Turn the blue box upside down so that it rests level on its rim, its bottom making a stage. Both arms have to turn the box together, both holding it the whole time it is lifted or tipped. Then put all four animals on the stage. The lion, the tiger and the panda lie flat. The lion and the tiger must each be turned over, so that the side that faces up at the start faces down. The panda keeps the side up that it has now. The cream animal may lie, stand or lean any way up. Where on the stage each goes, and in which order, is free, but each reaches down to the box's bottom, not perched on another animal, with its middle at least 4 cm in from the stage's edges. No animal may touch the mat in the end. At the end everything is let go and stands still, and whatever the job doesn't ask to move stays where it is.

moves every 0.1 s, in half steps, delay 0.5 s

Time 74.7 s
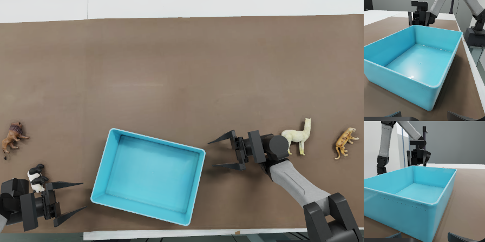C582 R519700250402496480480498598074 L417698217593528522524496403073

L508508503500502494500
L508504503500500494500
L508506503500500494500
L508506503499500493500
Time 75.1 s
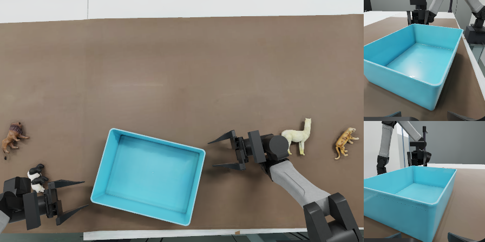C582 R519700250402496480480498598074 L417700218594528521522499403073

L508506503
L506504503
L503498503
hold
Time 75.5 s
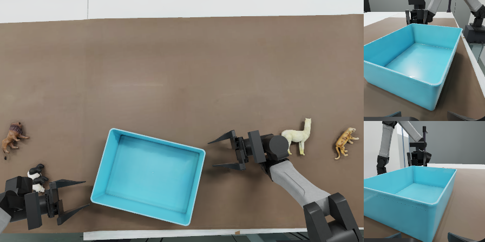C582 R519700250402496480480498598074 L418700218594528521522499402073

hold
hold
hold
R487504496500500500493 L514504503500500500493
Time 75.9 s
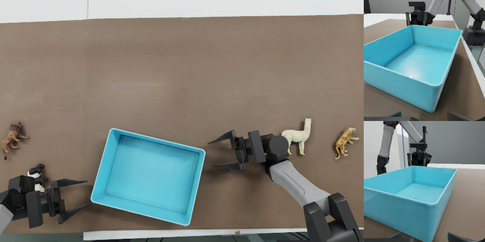C582 R519700250402496480480498598074 L419701219595525520522498402073

R473508490500500500493 L528508506499500501493
R475506491 L526502498494500500500
R473508492 L526492489486498497500
R476508495 L523488498493496498500
R477508497 L524490499493498498500
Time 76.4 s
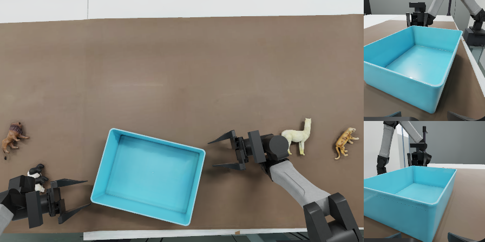C582 R519700250402496480480499598071 L419701219595525521522499402070

R483508500 L517486492489496497500
R486508500501500501500 L513488493489496497500
R486508503 L513488496493496498500
R484510501 L516488499
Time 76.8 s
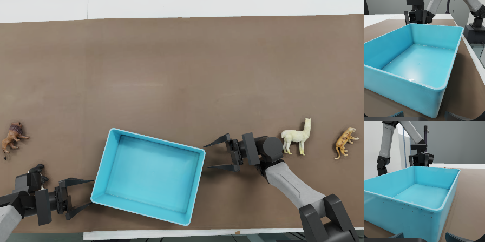C582 R515701248402496479479499598067 L423704220595525520520501402065

R484510501 L514488497494498500500
R484508501 L513488496493498498500
R486508503 L511488497494498500500
R490508504 L507488496
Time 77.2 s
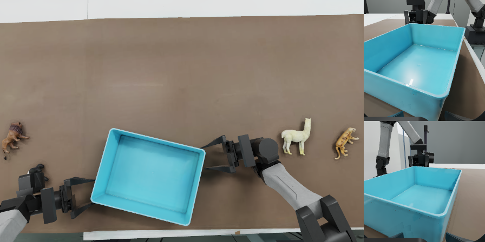C582 R512701247402496479479499598067 L426705220595525519520499402065

R493508504 L503486494
R496510504 L500486497
R497510503 L499486499
R497510503 L499486499
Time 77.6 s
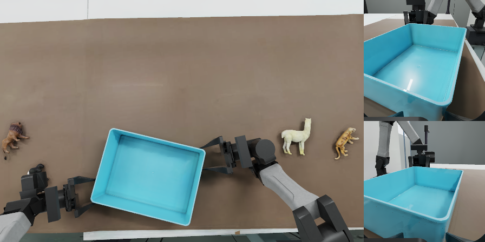C582 R509701246402496478478498598067 L428705221595525519520499402065

R497510503 L499486499
R499508501 L499490501
R499504501
hold
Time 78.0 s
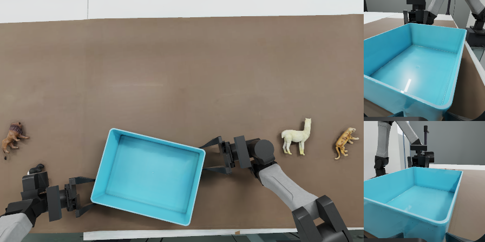C582 R509701246402495479479498598067 L429705221595525519520496402065

hold
hold
hold
R490500487500496500500 L506494500504502496500
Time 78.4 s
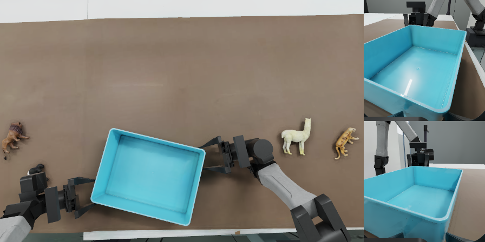C582 R508702246402496479479499598067 L429704221595525519521497402065

R478498474500492500500 L514486500506504492500
R471498467500488500494 L521480499507506487494
R465498458500486500494 L527474499507508485494
R464496457500486500491 L527472499507508485491
R463496455500486500491 L528470498507510485492
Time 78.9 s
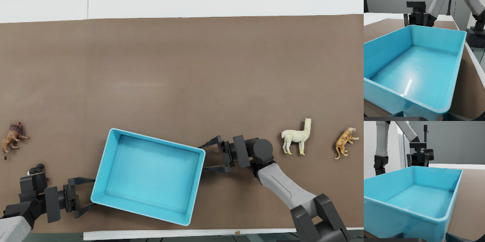C582 R508702246402496479479499598067 L429704221595525519521497402065

R463498455500486500491 L528470498509510483491
R461496457500486500493 L531470498509510483493
R463470458500488500493 L531444498507510482493
R464444460500488500493 L533418496506510480493
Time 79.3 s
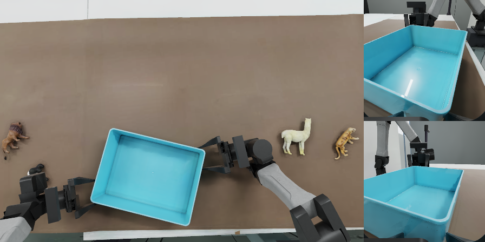C582 R508702246403496478478498598065 L429704221595525520521498402064

R480412459494490500494 L547384494499514476493
R495380457490492501500 L562358501496516473494
R518366455483496500495 L579356501486520471494
R535366450472498497495 L592364495474522470504
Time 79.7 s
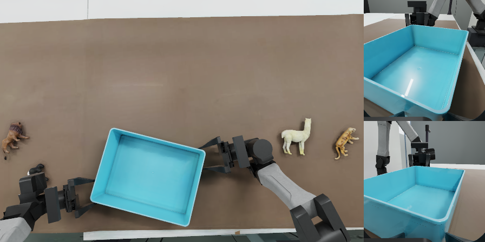C582 R508702246403496477477499597062 L429704221594526521522498402061

R534384445462498495500 L595380486462520467500
R525406437455496494500 L591390479455518465500
R513424432452494493500 L582396476453516462500
R505426434453494495500 L575392477455516462500
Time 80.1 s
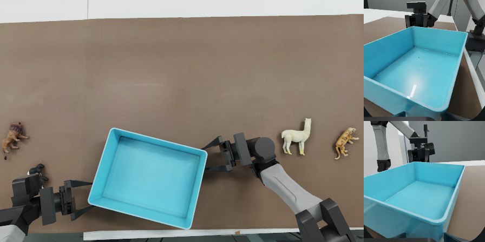C582 R511697245403497478478507597057 L431694220594528519522491403057

R498430438458494496500 L567398474457514461500
R494434442462494498500 L561402471461514463500
R485438442463492499500 L553418463460514467506
R481444440463492499500 L549440453452514471500
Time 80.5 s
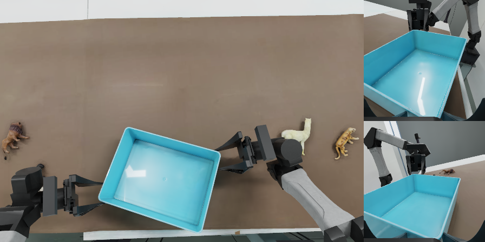C582 R522684245401495485484526595055 L439685221595528514521474406054

R480448442463492499500 L547452454450514474500
R478446443466492499500 L545458454449512476500
R476442446467494501500 L543460456448512478500
R475440449469494502500 L542462457448512478500
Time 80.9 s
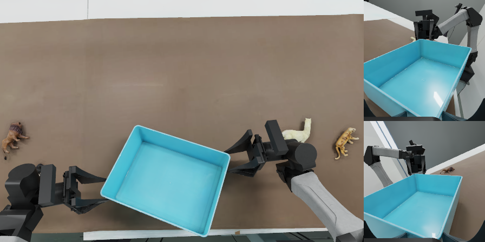C582 R527678244401494489488543589055 L443675225597519516523461411055

R474440450466496502495 L540464458444512479500
R474440453462496501495 L539468460438510479500
R473442454456498501495 L537472461434510478505
R471444458455500499505 L535474467430510476500
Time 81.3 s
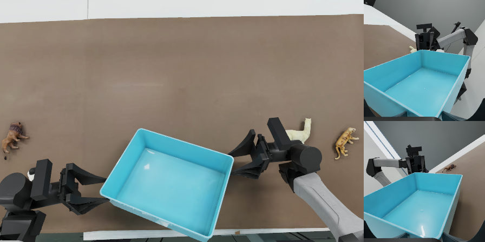C582 R529676243401493491489558581055 L445669226598510520522448418054

R468450461449502499500 L532482472424510479500
R465452464449502499500 L530490479420508480500
R464454465449504499500 L529496484423506483500
R464454465451506498500 L527498491427504485500
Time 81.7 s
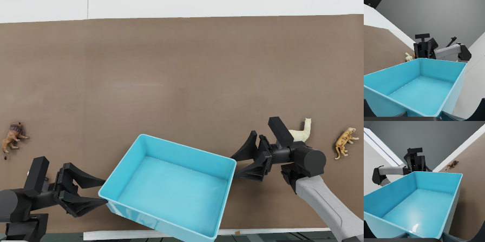C582 R531673240401493491489570571055 L446663225597502523518435426053

R464456465452506499505 L527502496431500486500
R465458464455506499500 L525504503434498486500
R467460463453508498500 L525504506432494487507
R468456458453508498500 L524502510434492489500
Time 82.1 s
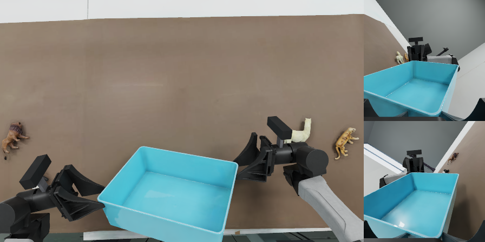C582 R532671239400494493491585551053 L447658222597497523510417446050

R470448457456508498500 L524498510438490490500
R470442460459512498500 L522492509441488490500
R470436460462514498504 L523490506442488492500
R471438458463514497500 L523490506444488493500
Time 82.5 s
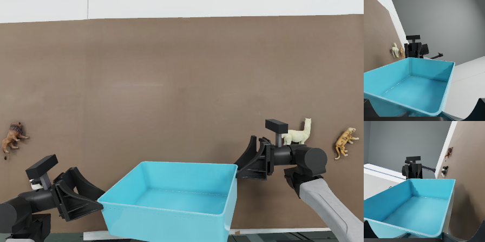C582 R532672238400497498496596526052 L447658220597498523504404472050

R471442456463512497500 L521496507445490495505
R471446453465510495500 L521498507446492496500
R471450453465506495500 L522500509449494496500
R470452449465502495500 L522498509452496496500
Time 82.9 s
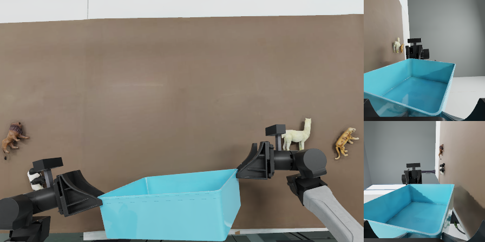C582 R533671236400502506501600498052 L447657221596501528501400502050

R470456446463496497506 L522498509453496498500
R470460440463492497500 L524498507455498499500
R470466440463490497500 L524500505456498501500
R470466440465490498500 L527502505459498501500
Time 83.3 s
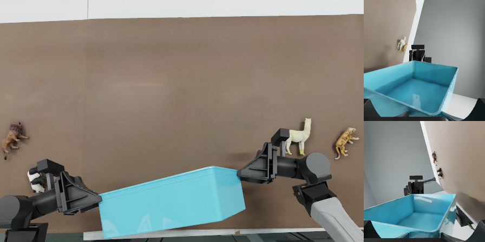C582 R534670236402510517505596472049 L447657221594508534497405532048

R470466443466490499500 L527504505460498502505
R470464446466488499500 L527504505460498502500
R467464446468488498500 L525508506460498505500
R467460448470488498500 L525512509462498506500
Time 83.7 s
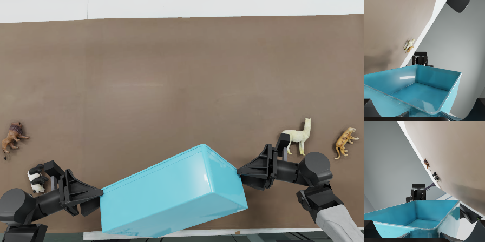C582 R534671235405522521508585447047 L447661222592518536494419558047

R464458451473488498506 L524518513463498508500
R464458454472488499500 L524528516463500508500
R461464457470486501500 L524542516460500508500
R460470461472486502500 L525548515459502506500
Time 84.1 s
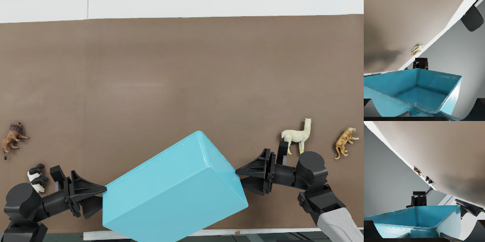C582 R535677233408535519511567426047 L447666222589529534491437577047

R457482467470484504505 L528554512456506503504
R457496470465484504500 L531556509453508501500
R455510471466484502500 L534562506456508501500
R454512472470484504500 L537558503460510499500
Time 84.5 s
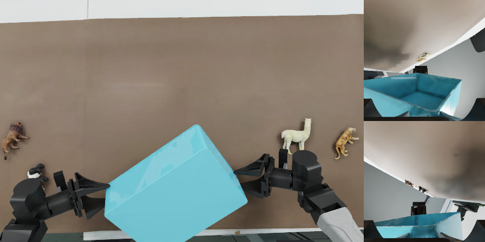C582 R536683231414550514512545412046 L447671222586541530489457590047

R452496474480484508500 L535536502472510497500
R454490472489486508500 L535524499480510497500
R455484474493486510500 L535516499486510497500
R458484474494486508500 L535514499486510497500
